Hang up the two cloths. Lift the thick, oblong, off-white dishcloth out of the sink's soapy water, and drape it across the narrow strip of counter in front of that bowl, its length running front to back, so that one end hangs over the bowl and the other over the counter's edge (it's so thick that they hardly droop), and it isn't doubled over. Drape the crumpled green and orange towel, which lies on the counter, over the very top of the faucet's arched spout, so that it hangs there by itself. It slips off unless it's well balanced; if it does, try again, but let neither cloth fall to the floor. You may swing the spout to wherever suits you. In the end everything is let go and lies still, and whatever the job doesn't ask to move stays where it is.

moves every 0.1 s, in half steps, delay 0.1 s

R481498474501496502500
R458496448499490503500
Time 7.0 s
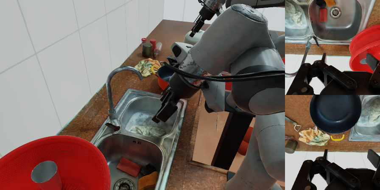C537 R567605530456589515469501405088e703557468 L508603362456588519467503406088e653558323

R426492407500484504500
R402488377498478508500
R384486359499476510500
R379484353497476511500
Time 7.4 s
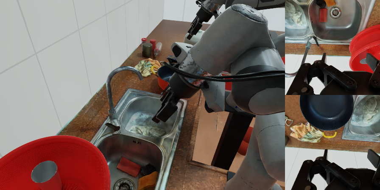C537 R559604518453588512478501403088e702555472 L508603362456588519467503406088e653558323

R374482353496476509500
R374482353495476507500
R372482354497474506500
R370482353497474506500
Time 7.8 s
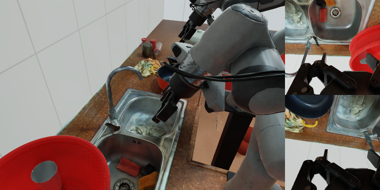C537 R543602497448585506491501400088e695547478 L508603362456588519467503406088e653558323

R369484352495474507500
R368484350495474507500
R369484352495476507500
R372484352495476507500
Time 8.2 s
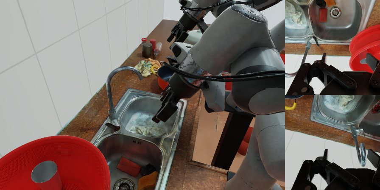C537 R526600476444583499504502400088e680539482 L508603362456588519467503406088e653558323

R387486371494480506500
R400488389495482503500
R430490430495488503500
R456490459497494502500
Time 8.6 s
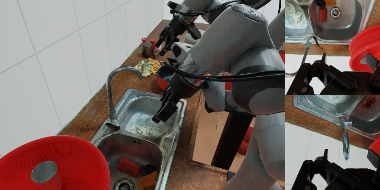C537 R512599458443582492515501401088e665533482 L508603362456588519467503406088e653558323

R475490480
R487488489
R492488491
R495490491
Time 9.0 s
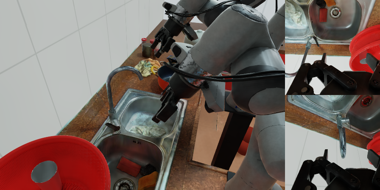C537 R508599455443582491517500401088e660532482 L508603362456588519467503406088e653558323

R496494493
R498496497
hold
hold
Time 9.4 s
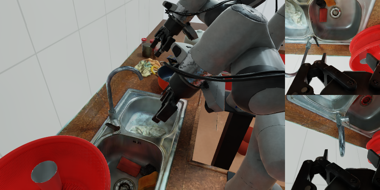C537 R508598454442581490517500401088e660532482 L508603362456588519467503406088e653558323

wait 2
R506530510498502489500
R514560520498504480500
R525602536496506465500
R533634550495510455500
R539654556492510447500
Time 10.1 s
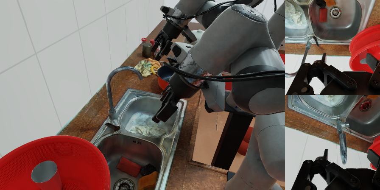C537 R510606457450586491515499401088e656532483 L508603362456588519467503406088e653558323

R540662558493512444500
R535664554492510442500
R530662548491510440500
R516662537490510443500
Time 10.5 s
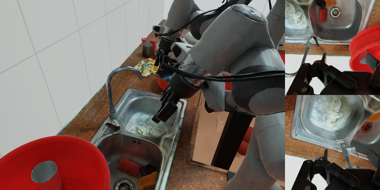C537 R516630465474596492508494401088e644531484 L508603362456588519467503406088e653558323

R506662527491510448500
R494664517492506463500
R485666511495504475500
R477666504497502488500
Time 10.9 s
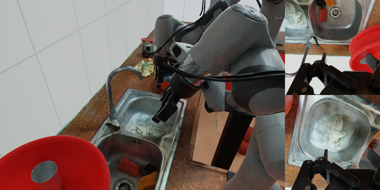C537 R518655469496599489502489401088e625534487 L508603362456588519467503406088e653558323

R469666502
R464662498
R458658492
R459636489
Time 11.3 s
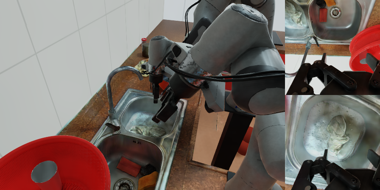C537 R515679469500599488501488401088e607542489 L508603362456588519467503406088e653558323

R462616490
R470572496
R479536503
R486508508
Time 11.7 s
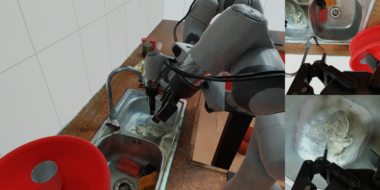C537 R511697466500599487500487401088e593551489 L508603362456588519467503406088e653558323

R492494509
R496490509
R502492508
R507494505
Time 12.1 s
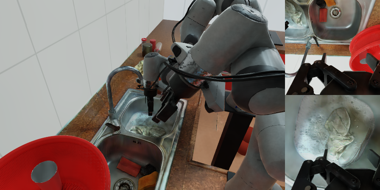C537 R508698467499599488501488401088e592553489 L508603362456588519467503406088e653558323

R509496504
R508496502
R508494502
R508496502
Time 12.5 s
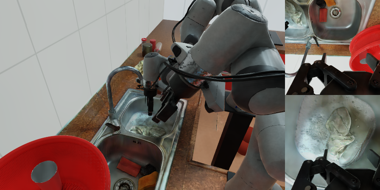C537 R508697467499599489501489401088e592552489 L508603362456588519467503406088e653558323

R508496502
R507498500
R507500500
R504500500
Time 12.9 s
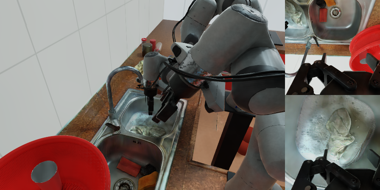C537 R509697467500599489501489401088e592552489 L508603362456588519467503406088e653558323

hold
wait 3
R498534497
R498568492503502501500
R495618487505502501500
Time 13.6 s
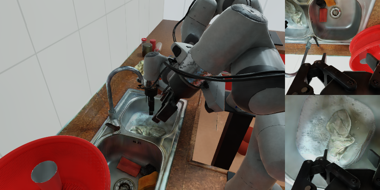C537 R510697467501599489500489401088e592553488 L508603362456588519467503406088e653558323

R490660483506502503500
R486668480505502501500
R478660482505502501500
R472628488
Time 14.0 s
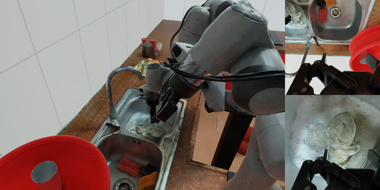C537 R513714465501600492499492400088e584560485 L508603362456588519467503406088e653558323

R467600491
R469580495
R472570495
R475570496
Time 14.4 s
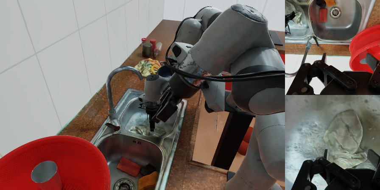C537 R512727464502600494499494400088e577571483 L508603362456588519467503406088e653558323

R478572494
R481560495
R482548497
R482534497500500504460
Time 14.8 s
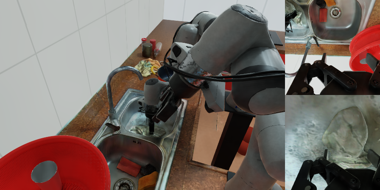C537 R511733464502600494499494400088e575575482 L508603362456588519467503406088e653558323

R483524498500500504460
R485522497500500504460
R491526501499500503460
R496530505500502500460
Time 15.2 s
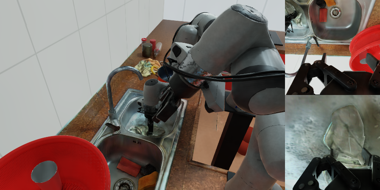C537 R509733463500600493499493400060e574576482 L508603362456588519467503406088e653558323

R499534505500502500460
R503540505500500500460
R509546504501500497465
R512550505501500497472
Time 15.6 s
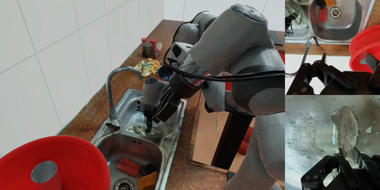C537 R508731463498600493499493400028e575575482 L508603362456588519467503406088e653558323

R512550505501500497472
R512550505501500497472
R512550505
R512550505
R512548505
R512548505
R511520507
R511490512
R512444516
R512400521
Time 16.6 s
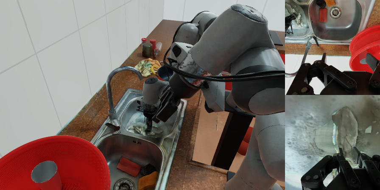C537 R508730463498600494499494400028e576573482 L508603362456588519467503406088e653558323

R511358524
R511330524499500498475
R524322521499500498482
R535324517498500497489
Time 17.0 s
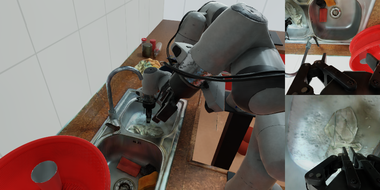C537 R506713466498600495498495400009e583562483 L508603362456588519467503406088e653558323

R551332508501498497494
R559340503
R569348495503498498500
R574354492503500498500
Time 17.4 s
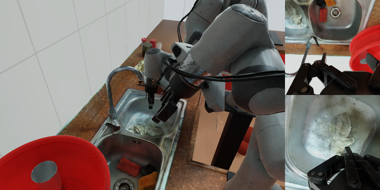C537 R510687468499600497499497400000e599547485 L508603362456588519467503406088e653558323

R567376492504500500500
R558396492504500500500
R540436493
R525468495
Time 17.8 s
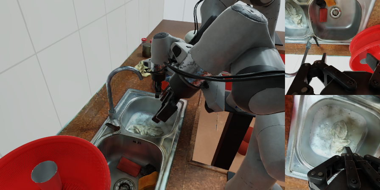C537 R519668467500600499498499400000e615538485 L508603362456588519467503406088e653558323

R511494496
R503506498
R498508497
R495506496
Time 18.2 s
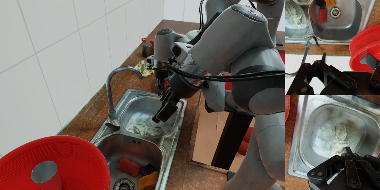C537 R522665467500600499498499400000e620536485 L508603362456588519467503406088e653558323

R493504495
R494504497
R492504498
R493504500
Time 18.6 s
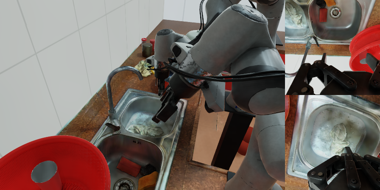C537 R522666466500600499499499400000e620536485 L508603362456588519467503406088e653558323

R491504501
R491502501
R491500501
R494500501
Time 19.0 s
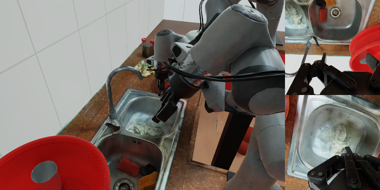C537 R522666466500600499499499400000e619536485 L508603362456588519467503406088e653558323

R496500500
hold
hold
hold
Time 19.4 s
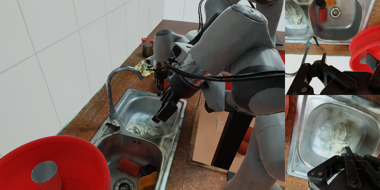C537 R521666466500600499499499400000e619536485 L508603362456588519467503406088e653558323

hold
R489528502499500503522
R479558500496500505522
R463604500493502508540
R456638500490502510540
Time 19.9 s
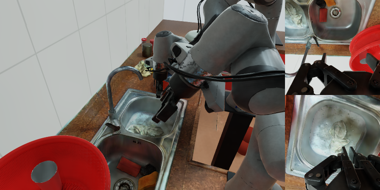C537 R518669466497600498498498400018e615538485 L508603362456588519467503406088e653558323

R454664501489502509540
R453674499489500509540
R457676497493500504540
R457674493499498498538
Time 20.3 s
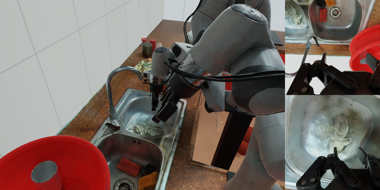C537 R513691466492599494496494400054e600547485 L508603362456588519467503406088e653558323

R459670493501496495529
R460666495506496494519
R467642498509496495510
R472620500510496497500
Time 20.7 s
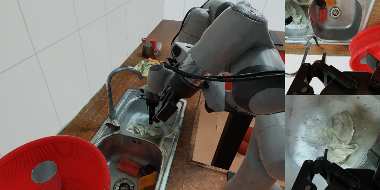C537 R509715465494600493496493400087e584562484 L508603362456588519467503406088e653558323

R478590501510498497500
R480566502510498497500
R484554504510500497500
R488548507510500497500
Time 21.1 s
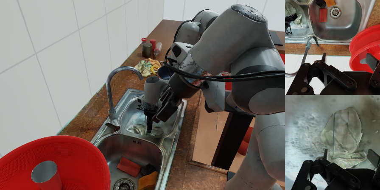C537 R507730464497600495497495400088e576574481 L508603362456588519467503406088e653558323

R493548508510500494500
R497550511510498494500
R499536510509498495500
R499524510509498495500
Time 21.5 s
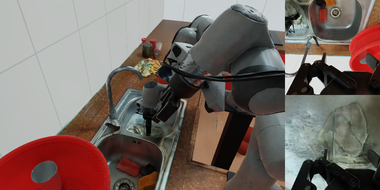C537 R506736463497600497497497400088e573579479 L508603362456588519467503406088e653558323

R505518513508498493460
R506518515509500495460
R509518516507500496460
R516528521508500493460
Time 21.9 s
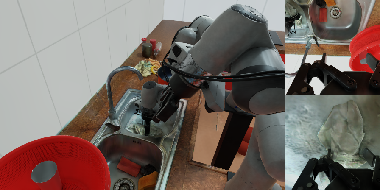C537 R504735462497600497497497400070e573579479 L508603362456588519467503406088e653558323

R523534524508500493460
R525542520507500492460
R531542517507498492460e492524486
R535550517507498492464
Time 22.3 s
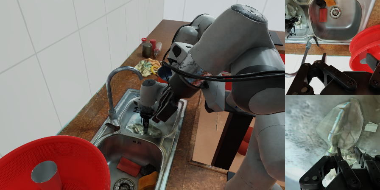C537 R502732463496600497497497400033e574578479 L508603362456588519467503406088e653558323

R535550517507500492470
R534550515507500492470
R534550515507500492470
R534550515507500492490
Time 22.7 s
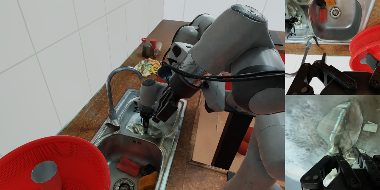C537 R502732463496600497497497400031e574577479 L508603362456588519467503406088e653558323

R536550514507500492490
R536550514507500492490
R536550514507500492490
R536550514507498492490
R536550514507498492490
R536550514507498492490
R536550514507498492490
R536550514507498492490
R536550514507498492490
R536550514507498492490
R536550514507498492490
R530534513504498495490
R525518511499498498490
R524500509497498502490
R521484509494498506490
